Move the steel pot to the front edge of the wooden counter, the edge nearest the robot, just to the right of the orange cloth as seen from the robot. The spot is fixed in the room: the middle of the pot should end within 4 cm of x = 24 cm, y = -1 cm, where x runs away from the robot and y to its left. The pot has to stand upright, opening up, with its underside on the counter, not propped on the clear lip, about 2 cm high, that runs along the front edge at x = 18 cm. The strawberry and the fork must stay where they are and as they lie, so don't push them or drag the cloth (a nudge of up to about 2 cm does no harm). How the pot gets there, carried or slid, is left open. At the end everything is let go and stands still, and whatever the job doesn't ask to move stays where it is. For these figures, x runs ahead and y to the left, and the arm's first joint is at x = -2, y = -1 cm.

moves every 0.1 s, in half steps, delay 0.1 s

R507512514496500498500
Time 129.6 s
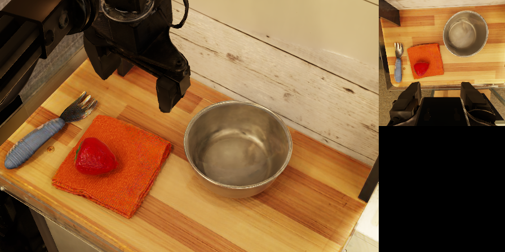C555 R487605334503600508418498557056

R516520533496500494500
R522540543492498492500
R525548551492498492500
R518540543494500494500
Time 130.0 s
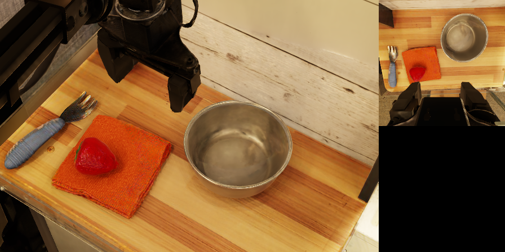C555 R489611338505600502417503556056

R518544541494500494500
R522548543494500492500
R522550539494500492500
R516546529494498494500
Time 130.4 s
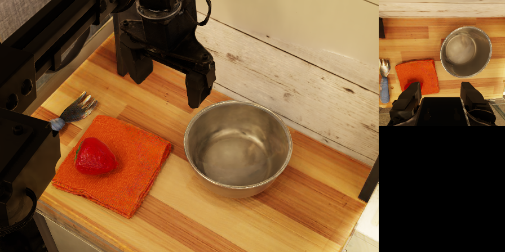C555 R493620345509599496417510555056

R511536523496498494500
R511530519498500494500
R509526518498500494500
R509520516
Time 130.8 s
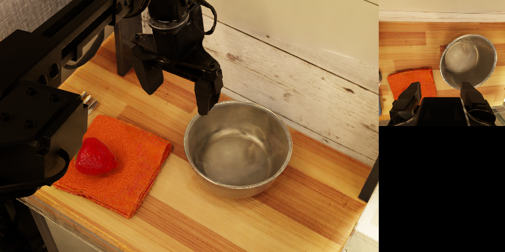C555 R495627348512599491417515553056

R505512512
R505508510502500496500
R506512508
R506514508500500496500
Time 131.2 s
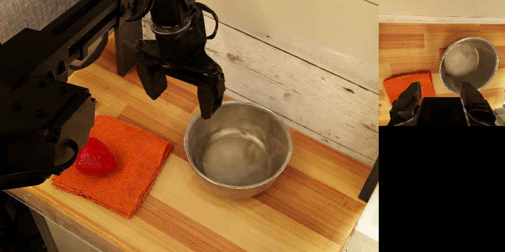C555 R496629348513599489417517553056

R504516508
R504514508500500496500
R504508508
R502504508
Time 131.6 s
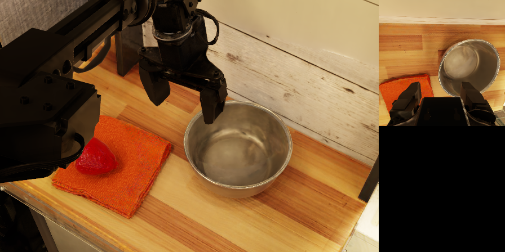C555 R497632348515598487417519552056

R502502508
R502500508
R502500508
R502500508
R502500506
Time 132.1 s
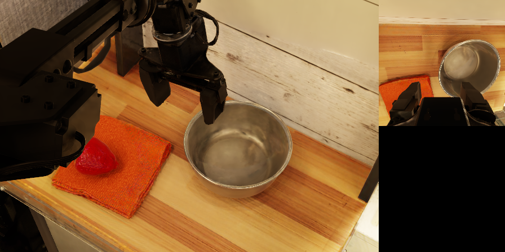C555 R497632349515598488417519552056

R500500504
R500498504
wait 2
R502516502
R506532504
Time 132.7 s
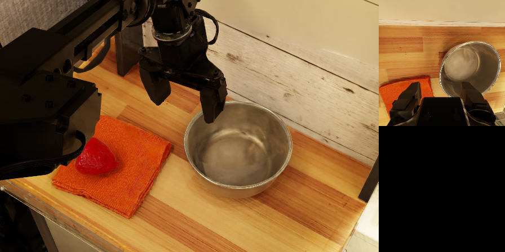C555 R497632349516598489417519552056

R504526500
R504524496
R506522496
R506524496
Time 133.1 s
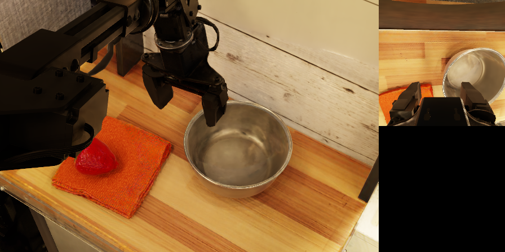C555 R498637351516598491417519552056

R506522496
R506520494
R504518492
R504518492
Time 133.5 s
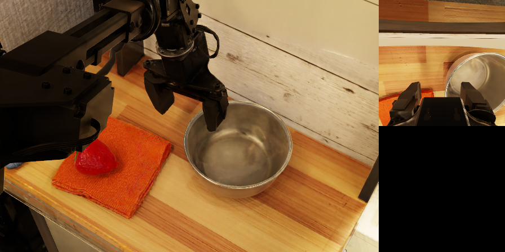C555 R498640352517598491416519551056

R504518492
R504514494
R504506494
R504504494
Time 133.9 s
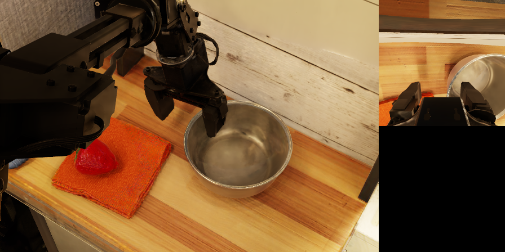C555 R498642352517598491416519551056

R504502494
R504502494
R504502494
R502502496
R502502496
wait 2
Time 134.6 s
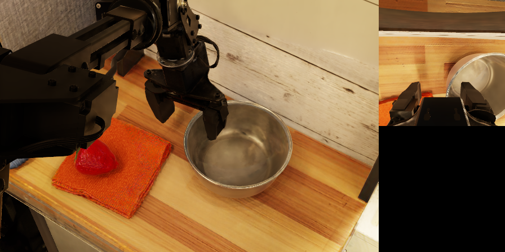C555 R498643351516598490416519551056

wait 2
R502500500500500500460
R502500500498500500460
R500500498498500500460
R500498500500500500477
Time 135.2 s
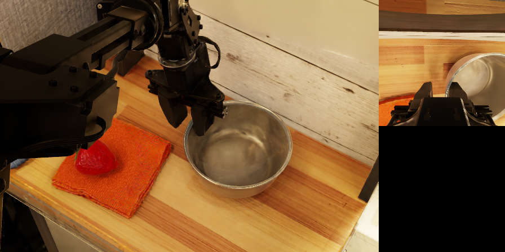C555 R498643351516598490416519551015

R500500500500500500493
hold
hold
hold
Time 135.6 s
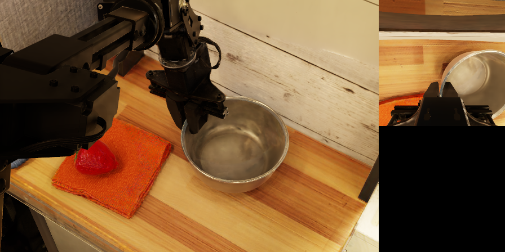C555 R498643351517598490417519552004

R496484496
R494466492
R484458471
R475450455
R471456444
R469466446
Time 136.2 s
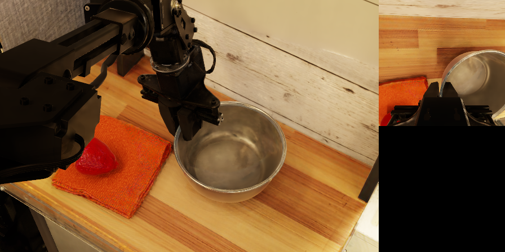C555 R496638344516598489417520552004

R474476457
R476484467
R478490473
R483492477
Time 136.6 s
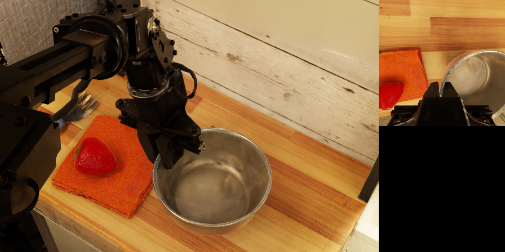C555 R491635333515598487417520552004

R487492483
R489494487
R491498490
R492500492
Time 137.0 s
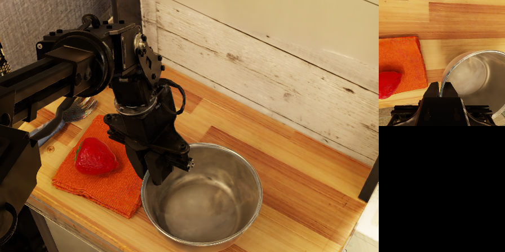C555 R489635329515598487417520552004

R492502494
R492502494
R494502492
R496498498
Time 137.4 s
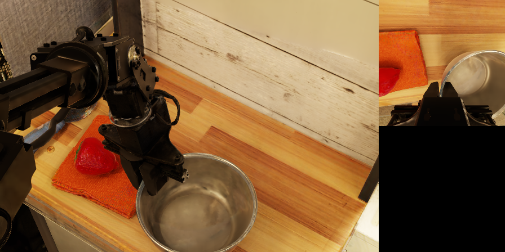C555 R488636327515598487417520553004

R496496502
R498496502
R498496504
R498494504
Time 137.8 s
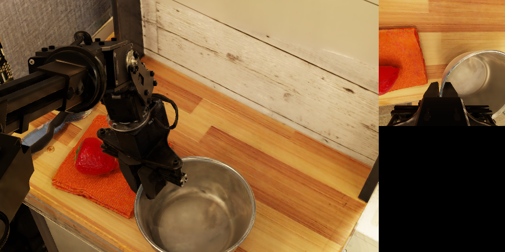C555 R488637327515598487417520553004

R498494504
R498496502
hold
hold
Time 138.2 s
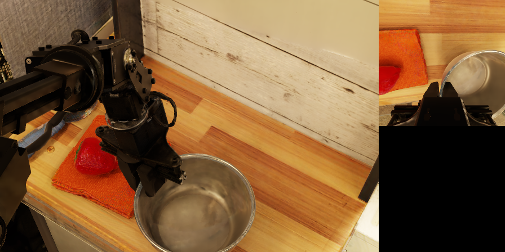C555 R487636327516598488417520552004

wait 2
R500512500
R500522502
R500526498
R500524496
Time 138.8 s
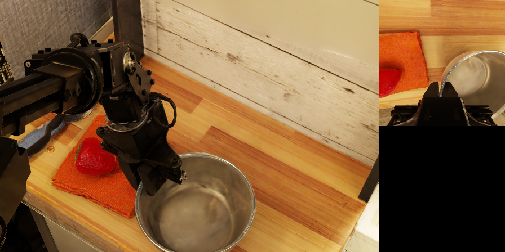C555 R488637328517598491417519553004

R500522496
R498522496
R500522496
R500522496
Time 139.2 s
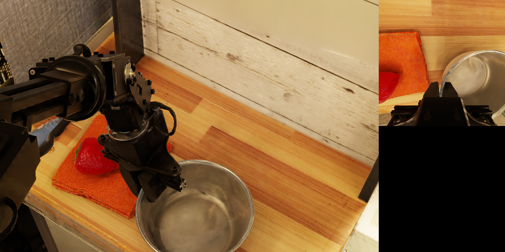C555 R488641328517598491417519553004

R500516496
R500510498
R500506498
R500506498
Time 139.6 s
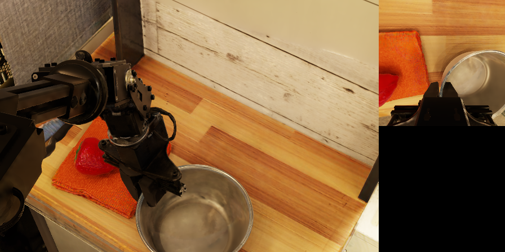C555 R487643327517598490417519553004

R500506496
R500506498
R500504498
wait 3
R500500500500500502533
R500500500500500502533
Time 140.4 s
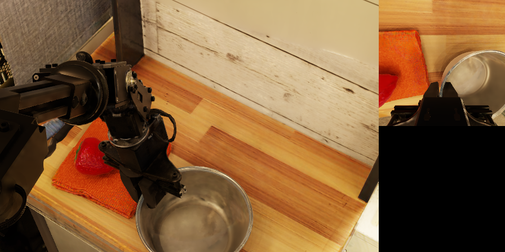C555 R487643327516598490417519552008

R500502498500500500524
R500500500500502500506
hold
hold
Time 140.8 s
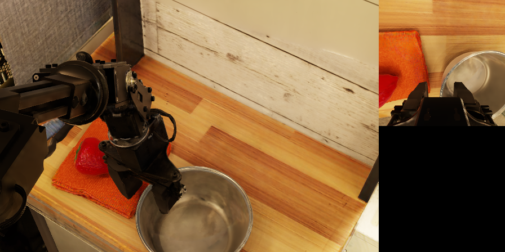C555 R487643327517598490417519552036

hold
R494470504
R490438507
R485414511
R483398519506498500500
R489436515506498500500
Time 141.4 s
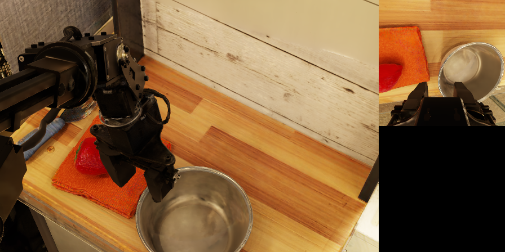C555 R486633327516598486418521553036

R494476508506498500500
R496494500
R498494502
R496494502
R496494500
R498494500
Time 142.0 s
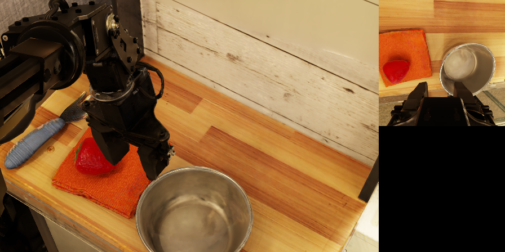C555 R485628329517598489417520553036

hold
hold
hold
hold
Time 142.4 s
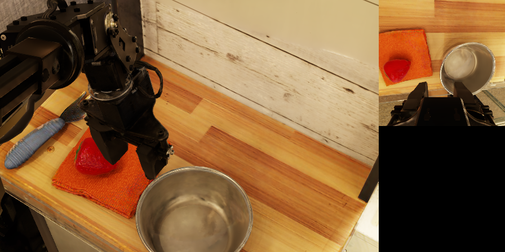C555 R485628329516598489417520553036

hold
hold
hold
hold
